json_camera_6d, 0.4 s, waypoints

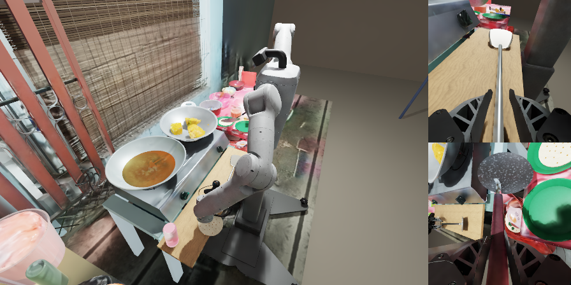R 301 -272 1444, -50 86 9, 29 7 96, 20. L 52 243 1064, 35 -15 92, 94 9 -34, 28. Camera 1103, 0 -78 -62
{"right": {"position": [0.301, -0.272, 1.444], "rotation": [-0.817, -0.503, 0.282, 0.289, 0.065, 0.955], "gripper": 0.020}, "left": {"position": [0.052, 0.243, 1.064], "rotation": [0.034, -0.985, -0.169, 0.935, 0.091, -0.343], "gripper": 0.028}}

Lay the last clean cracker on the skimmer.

{"right": {"position": [0.301, -0.273, 1.443], "rotation": [-0.816, -0.503, 0.283, 0.290, 0.067, 0.955], "gripper": 0.000}, "left": {"position": [0.056, 0.281, 1.030], "rotation": [0.229, -0.973, -0.008, 0.971, 0.228, 0.068], "gripper": 0.028}}
